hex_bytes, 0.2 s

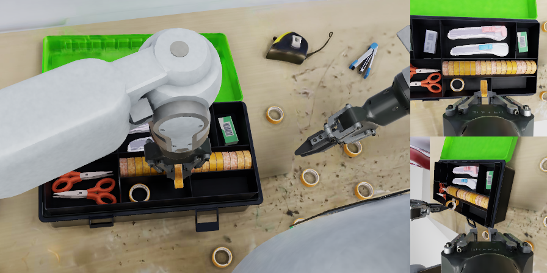R 279 749 336, -67 71 -23, 67 71 24, 21. L 81 779 295, 12 99 1, 98 -12 13, 12. Camera 932, 14 90 42, 99 -16 0

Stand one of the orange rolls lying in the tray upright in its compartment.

8037FC800800800800C9D7E786686B800800800FFF
